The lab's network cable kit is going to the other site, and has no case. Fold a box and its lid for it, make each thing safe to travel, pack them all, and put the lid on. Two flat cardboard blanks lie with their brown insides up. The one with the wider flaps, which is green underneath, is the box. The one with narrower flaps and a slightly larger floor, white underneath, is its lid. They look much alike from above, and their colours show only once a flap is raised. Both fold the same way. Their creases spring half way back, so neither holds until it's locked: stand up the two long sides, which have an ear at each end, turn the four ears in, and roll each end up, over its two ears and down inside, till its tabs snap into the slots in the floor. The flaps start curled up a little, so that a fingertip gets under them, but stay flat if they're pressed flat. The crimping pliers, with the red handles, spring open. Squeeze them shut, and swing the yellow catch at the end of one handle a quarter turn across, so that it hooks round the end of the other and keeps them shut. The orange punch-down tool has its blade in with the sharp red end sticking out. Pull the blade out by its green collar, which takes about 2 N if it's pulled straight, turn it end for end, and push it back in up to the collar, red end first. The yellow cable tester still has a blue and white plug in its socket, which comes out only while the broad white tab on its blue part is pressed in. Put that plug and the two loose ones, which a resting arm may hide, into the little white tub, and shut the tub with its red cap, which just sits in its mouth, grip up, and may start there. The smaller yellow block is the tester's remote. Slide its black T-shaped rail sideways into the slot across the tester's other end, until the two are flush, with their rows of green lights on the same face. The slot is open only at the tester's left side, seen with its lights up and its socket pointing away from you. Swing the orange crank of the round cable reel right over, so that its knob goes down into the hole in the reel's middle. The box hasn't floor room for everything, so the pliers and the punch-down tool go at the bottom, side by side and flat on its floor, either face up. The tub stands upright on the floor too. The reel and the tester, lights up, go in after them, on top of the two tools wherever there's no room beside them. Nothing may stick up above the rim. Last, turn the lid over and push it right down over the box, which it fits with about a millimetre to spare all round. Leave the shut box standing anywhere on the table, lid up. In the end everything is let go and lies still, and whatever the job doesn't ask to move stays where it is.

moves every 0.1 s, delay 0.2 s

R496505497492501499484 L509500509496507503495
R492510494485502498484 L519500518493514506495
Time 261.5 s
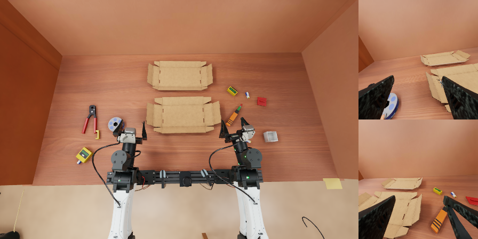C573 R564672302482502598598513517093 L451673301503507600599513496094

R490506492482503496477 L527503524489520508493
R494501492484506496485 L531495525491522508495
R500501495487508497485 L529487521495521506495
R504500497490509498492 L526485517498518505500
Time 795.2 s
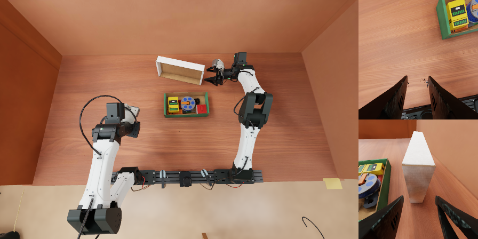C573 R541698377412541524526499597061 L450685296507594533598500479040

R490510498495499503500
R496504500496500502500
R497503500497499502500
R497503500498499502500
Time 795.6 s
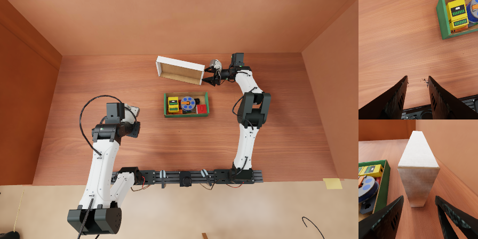C573 R538699377412541524527501596061 L450685296507594533598500479040

R497503500499499503500
R497505499499499503500
R496505499498499503500
R496506497497499503500
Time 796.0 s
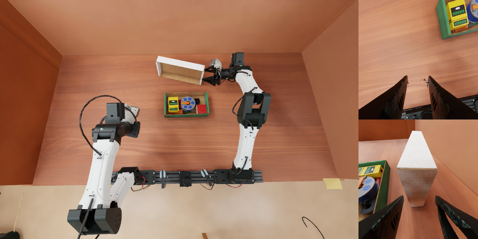C573 R538698378412541524527501596061 L450685296507594533598500479040

R497506497497498503500
R496506497498498502500
R496506498498498502500
R497505499499498502500
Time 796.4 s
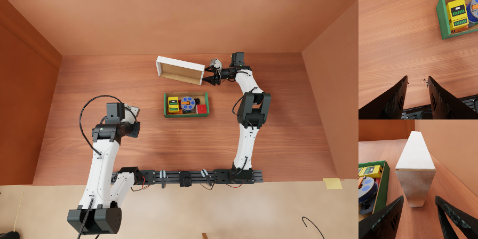C573 R538698378412541524527502596061 L450685296507594533598500479040

R496505498499498503500
R496505499499498503500
R497505499499498503500
R493506497498497504500
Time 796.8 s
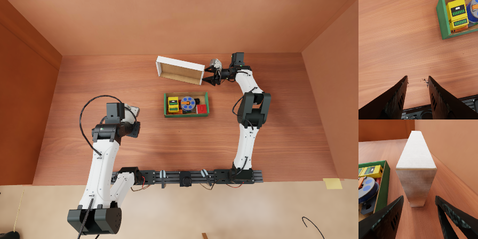C573 R538699378412542524527502596061 L450685296507594533598500479040

R490506497498496505500
R489507496497495506500
R493503498498497504500
R496498499500498502500
R496497499
R496497499
R496497499501498502500
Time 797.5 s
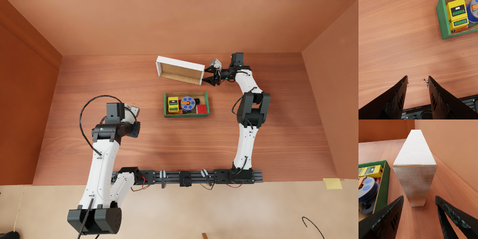C573 R538700378412542523527504596061 L450685296507594533598500479040

R496497499501498502500
R496497499501498502500
R496497499501498502500
R496496499501498502500
R496496499501498502500
R496496499501498502500
R496497499501498502500
R496496499501498502500
R496496499501498502500
R496497499501498502500
R493502498500498502500
R490506496499498501500
R489509495498498501500
R488512494497498500500
R494507496498500500500
R500500499
hold
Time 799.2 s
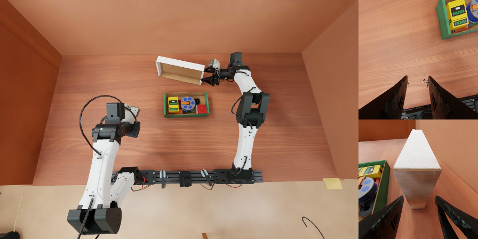C573 R537700378412542523526502596061 L450685296507594533598500479040

R501497500
R501496501
R501496502
R500497501
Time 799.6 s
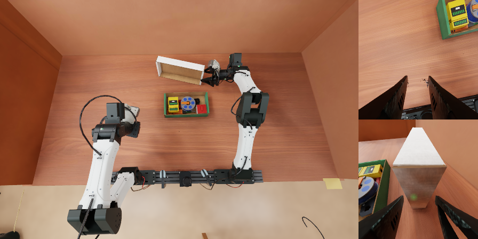C573 R537701377412543522527504596061 L450685296507594533598500479040

R500497501
R500497501
R501497501
R501497501
R500497501
R500498501
R500498501
R500498501
R500497501
R500499500500500500460
R500501500500500500460
R500501500500500500460
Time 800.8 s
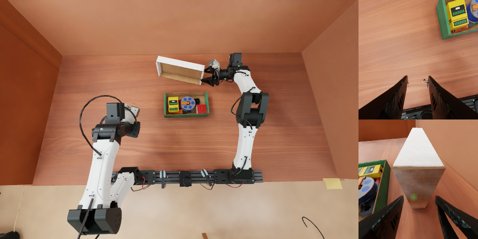C573 R537700377412543522527504596052 L450685296507594533598500479040

R501501500500500500461
R497483499500499500461
R494465497501498500461
R497459492508497499490
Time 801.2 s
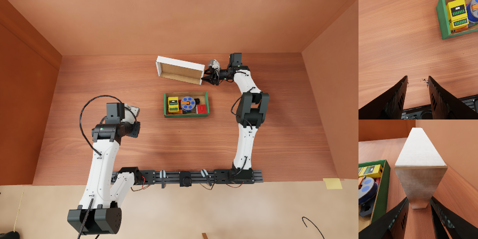C573 R537700377412543522527505596039 L450685296507594533598500479040

R499457487516496499490
R502459482522495498490
R505466480525494498490
R506475479525494497490
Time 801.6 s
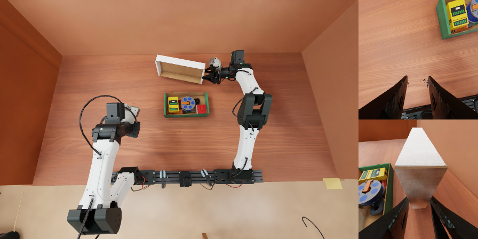C573 R537692375413543523526499597039 L450685296507594533598500479040

R505481478525493498490
R506481477525493498490
R507479476525492499490
R506478475526492499490
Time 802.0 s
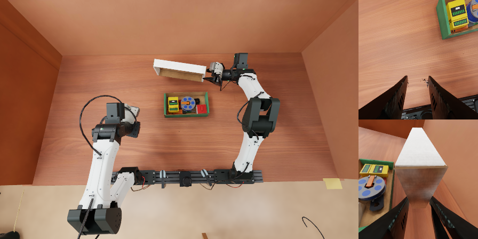C573 R537686369413540529519473594039 L450685296507594533598500479040

R505479476527492499490
R504483474526492499490
R505486474525492498490
R505490473525492498490
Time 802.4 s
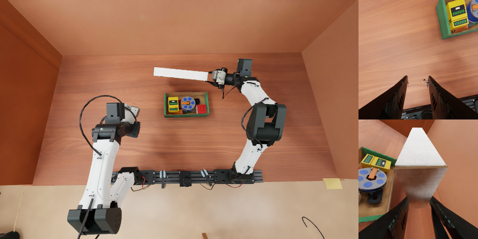C573 R539682363413535534513448584039 L450685296507594533598500479040

R505491473526493498490
R505494471525493498490
R504497470524493498490
R504500469524492498490
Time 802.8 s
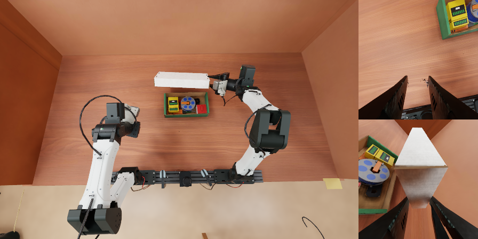C573 R540680357412528538506426568039 L450685296507594533598500479040

R504502469524492498490
R504503468524493497490
R504503470522493497490
R503501476516494498490
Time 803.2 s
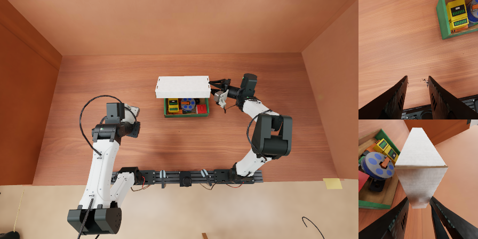C573 R541682349411521540499411546039 L450685296507594533598500479040

R503500480514495499490
R503500481514495499490
R503501481512496500490
R502500482510496500490
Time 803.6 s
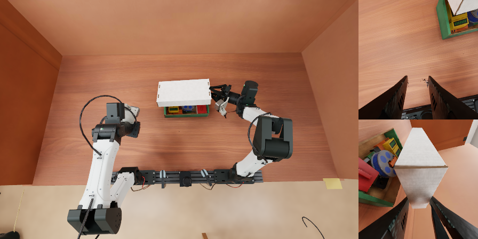C573 R542683343410517540495404528039 L450685296507594533598500479040

R502500484507496500490
R502497491504498500490
R503493498504501499490
R503493499
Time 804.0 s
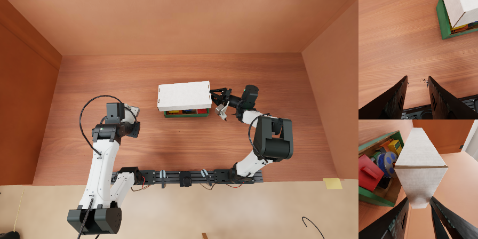C573 R542684340409514539493402519039 L450685296507594533598500479040

R503494499
R502496499
R502497499
R502497499
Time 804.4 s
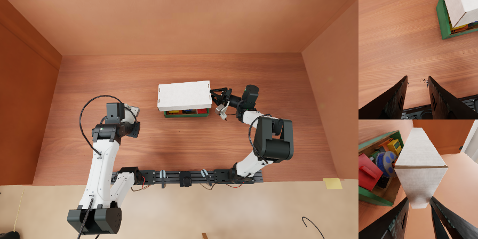C573 R543683340409514540493402518039 L450685296507594533598500479040

R502497498
R502497498
R502497498
R502497498
R502497498
R502498498
R502500498
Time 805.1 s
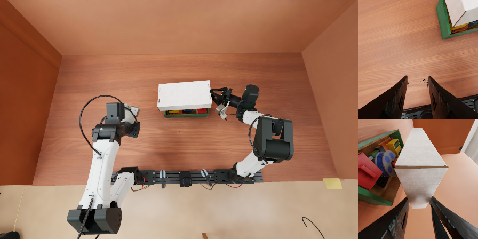C573 R543683340409513540493402516039 L450685296507594533598500479040

R502501499
hold
hold
hold
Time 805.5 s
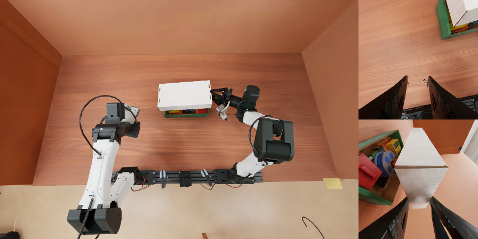C573 R543682340409513540493402516039 L450685296507594533598500479040

R501515497497499502490
R501530494494497504490
R500531494492497504490
R498534493490497504490
R497527495494497504490
R498529495494497504490
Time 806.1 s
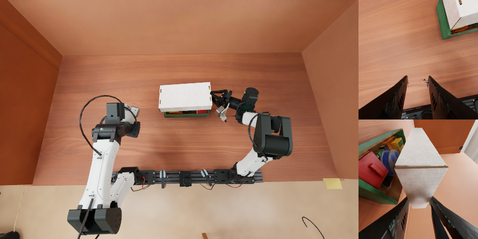C573 R544688339409512540494401516039 L450685296507594533598500479040

R497533493491497504490
R497531493492497503490
R498529494493497503490
R501519497496497502490
